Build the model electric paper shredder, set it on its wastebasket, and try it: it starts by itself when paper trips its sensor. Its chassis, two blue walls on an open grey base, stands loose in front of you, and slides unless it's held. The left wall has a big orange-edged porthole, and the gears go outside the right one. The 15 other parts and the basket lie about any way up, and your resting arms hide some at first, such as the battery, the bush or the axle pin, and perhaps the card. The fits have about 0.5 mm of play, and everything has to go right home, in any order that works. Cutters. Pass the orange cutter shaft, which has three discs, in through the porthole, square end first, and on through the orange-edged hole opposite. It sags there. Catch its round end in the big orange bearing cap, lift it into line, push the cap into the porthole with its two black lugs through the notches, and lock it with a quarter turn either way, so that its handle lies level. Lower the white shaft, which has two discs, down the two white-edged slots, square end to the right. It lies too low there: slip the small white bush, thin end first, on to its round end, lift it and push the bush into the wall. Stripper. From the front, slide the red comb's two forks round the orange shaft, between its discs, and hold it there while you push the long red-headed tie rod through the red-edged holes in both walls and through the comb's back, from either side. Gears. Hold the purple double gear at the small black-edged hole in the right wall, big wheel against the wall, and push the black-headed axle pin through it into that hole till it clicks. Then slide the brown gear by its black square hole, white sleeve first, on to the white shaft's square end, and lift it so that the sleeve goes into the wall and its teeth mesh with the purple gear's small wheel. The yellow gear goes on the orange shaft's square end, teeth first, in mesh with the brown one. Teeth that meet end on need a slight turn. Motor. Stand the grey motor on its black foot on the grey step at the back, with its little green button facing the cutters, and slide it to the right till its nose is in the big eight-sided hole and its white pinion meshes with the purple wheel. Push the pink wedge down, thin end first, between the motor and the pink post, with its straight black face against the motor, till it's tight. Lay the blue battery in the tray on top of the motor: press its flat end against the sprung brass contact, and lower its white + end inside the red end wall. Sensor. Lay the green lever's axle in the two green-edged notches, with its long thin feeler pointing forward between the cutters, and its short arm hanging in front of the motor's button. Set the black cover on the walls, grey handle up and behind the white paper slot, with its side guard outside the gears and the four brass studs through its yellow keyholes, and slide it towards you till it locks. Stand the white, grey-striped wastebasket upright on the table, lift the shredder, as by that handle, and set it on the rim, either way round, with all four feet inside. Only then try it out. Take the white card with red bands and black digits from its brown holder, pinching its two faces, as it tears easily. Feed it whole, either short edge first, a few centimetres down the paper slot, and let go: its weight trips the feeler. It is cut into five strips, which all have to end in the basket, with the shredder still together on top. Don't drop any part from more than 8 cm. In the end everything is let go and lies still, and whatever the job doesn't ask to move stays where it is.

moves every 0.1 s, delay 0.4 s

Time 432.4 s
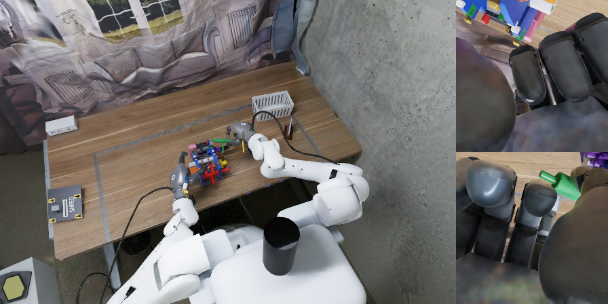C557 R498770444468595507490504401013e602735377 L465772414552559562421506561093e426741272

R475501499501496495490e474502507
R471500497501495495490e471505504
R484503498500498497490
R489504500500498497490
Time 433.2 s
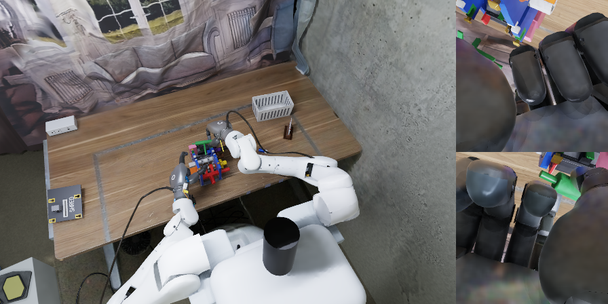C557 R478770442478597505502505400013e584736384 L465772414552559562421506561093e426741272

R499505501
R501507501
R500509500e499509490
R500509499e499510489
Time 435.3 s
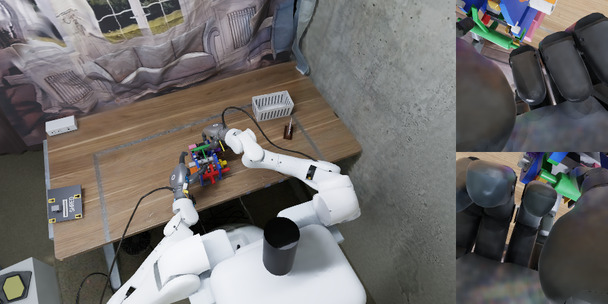C557 R476778441481598496519499402013e587739381 L465772414552559562421506561093e426741272

R501503501
R501504502
R501506501
R500500500
R500500500
hold
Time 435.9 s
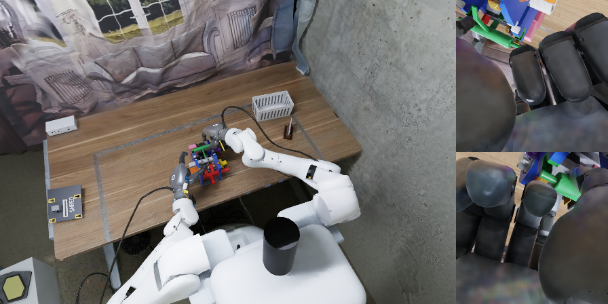C557 R476778441482598495520498402013e587738381 L465772414552559562421506561093e426741272

hold
R499502500
R499505500
R499508499
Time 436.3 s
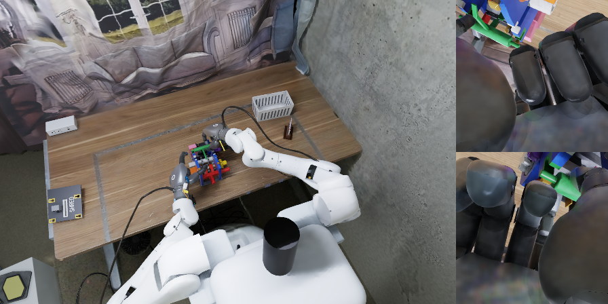C557 R476779441482598494520498402013e587738381 L465772414552559562421506561093e426741272

R500509499
R500509499
R500500500
R500500500500500500490
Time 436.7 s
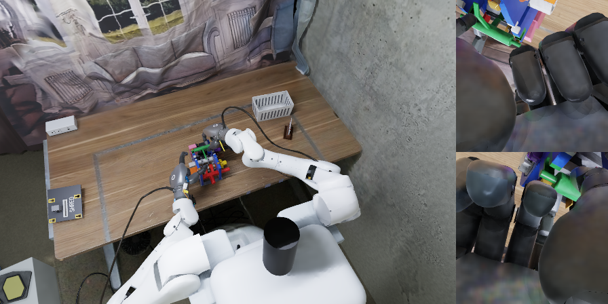C557 R476780442482598495519498402013e587739381 L465772414552559562421506561093e426741272

hold
hold
hold
hold
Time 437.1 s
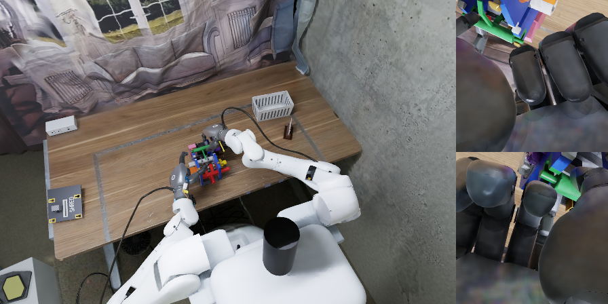C557 R476780442482598495520499402013e587739380 L465772414552559562421506561093e426741272

R501499499
R502498498499500499490
R502497497499499498490
R501495498499499498490
R501496499
R500498501
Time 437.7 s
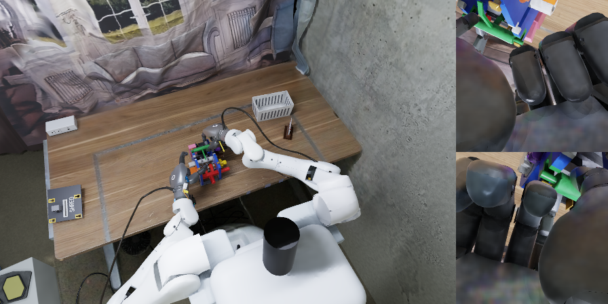C557 R476780441482598495520498402013e587739380 L465772414552559562421506561093e426741272

R500502501
R500504501
R500506500
R501509499
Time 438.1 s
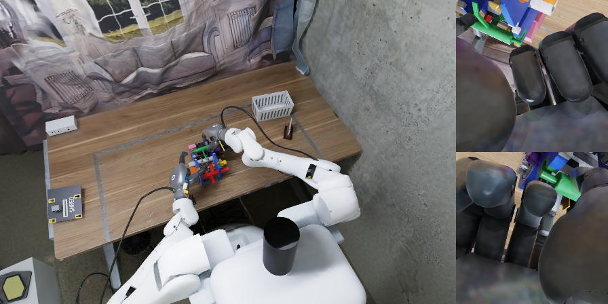C557 R476779441484598494521497402013e587738381 L465772414552559562421506561093e426741272

R501509499
R500508500
R500508500
R500508499
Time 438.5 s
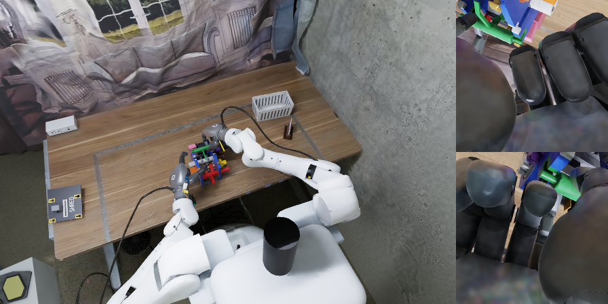C557 R476780441483598494521498402013e587738381 L465772414552559562421506561093e426741272

R500506499
R500504499
R500502499
hold
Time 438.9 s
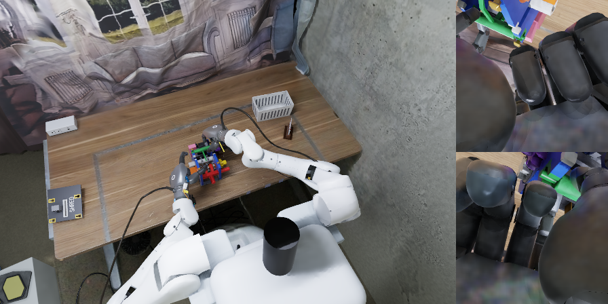C557 R476783442483598494521498402013e586739381 L465772414552559562421506561093e426741272

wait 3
R500501500500500500521
R500501500500500500521
R500500499500500500515
R500499500
hold
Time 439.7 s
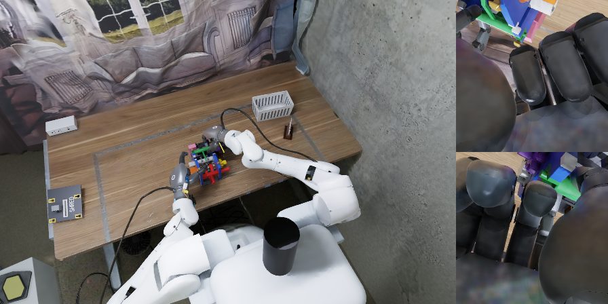C557 R476783442483598494521498402013e586739380 L465772414552559562421506561093e426741272

hold
R499494501
R497489500
R494481499
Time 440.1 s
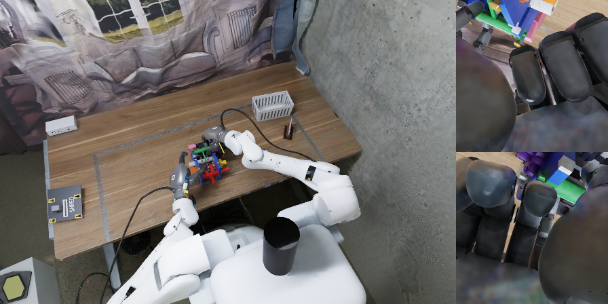C557 R476784441484598494521497402028e586739380 L465772414552559562421506561093e426741272

R492476497
R494483498
R497492499
hold
hold
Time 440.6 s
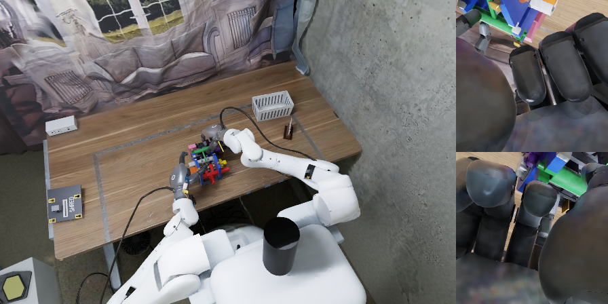C557 R475778441484598494520497402028e585738382 L465772414552559562421506561093e426741272

hold
hold
R506489501500501500500
R513479502500503501500
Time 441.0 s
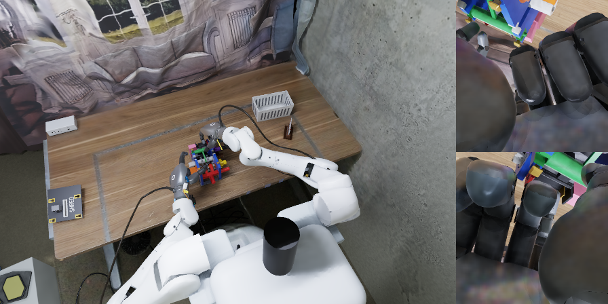C557 R474776440484598494521497402028e585737383 L465772414552559562421506561093e426741272

R523476506501506502500
R530479506501508502500
R530485504500508502500
R531495503500509502500
R535503504501511502500
R536509503500512502500
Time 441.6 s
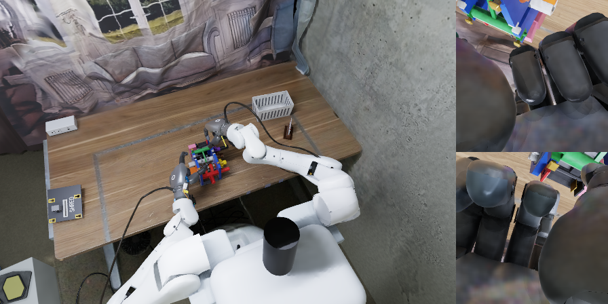C557 R482769442482598496514498401028e590736383 L465772414552559562421506561093e426741272

R534513502500512503500
R534516503500513503500
R533519502500513503500
R532520502500512502500e508517470
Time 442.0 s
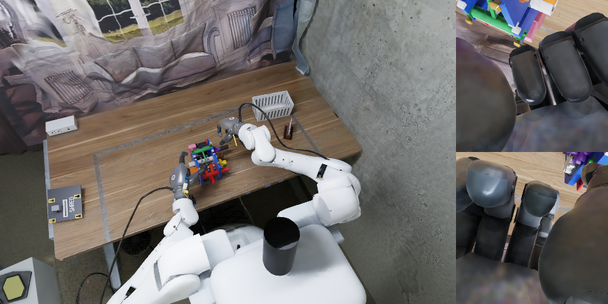C557 R495768443479598499499499400028e597736379 L465772414552559562421506561093e426741272

R532522502500512502500e505520466
R532525502499513503500
R533526502499513503500
R533525503499512502500
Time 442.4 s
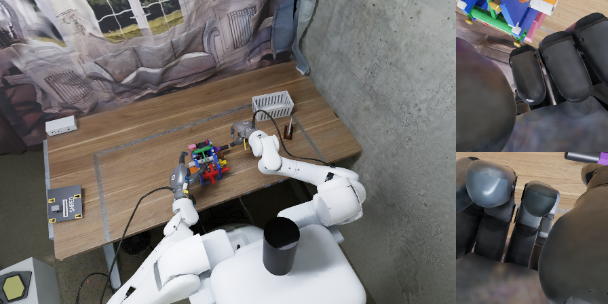C557 R508774445475597505482501402028e602740371 L465772414552559562421506561093e426741272

R533525502499512502500e498517462
R534525503500512502500e495518458
R535527502499511502500
R534525503499510501500
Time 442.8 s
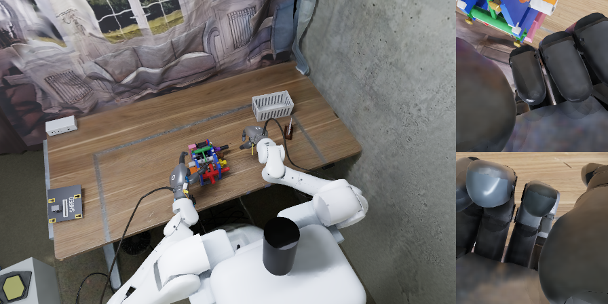C557 R521783447472596510464499407028e603747357 L465772414552559562421506561093e426741272

R522515502500506501500
R517512501500504501500e495507478
R517510502500504500500e494507478
R519511502499504500500
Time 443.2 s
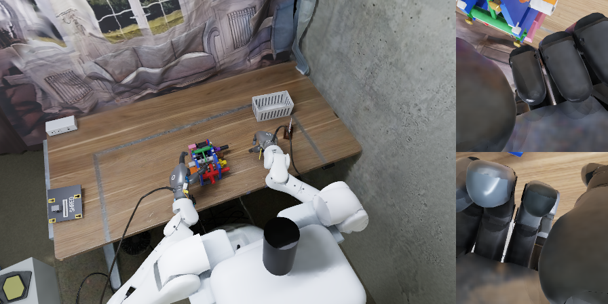C557 R532791448471595513453498412028e602751347 L465772414552559562421506561093e426741272

R516509502500503500500
R512507502500503500500
R509506500
R508505500500502501500e496503489
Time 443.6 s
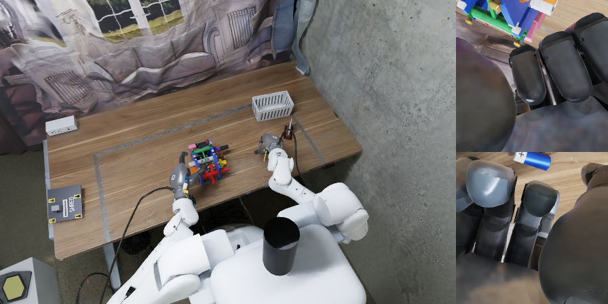C557 R538795449471595515448498415028e601753340 L465772414552559562421506561093e426741272

R508504501e496503488
R509506501
R509505502500502500500
R506503501
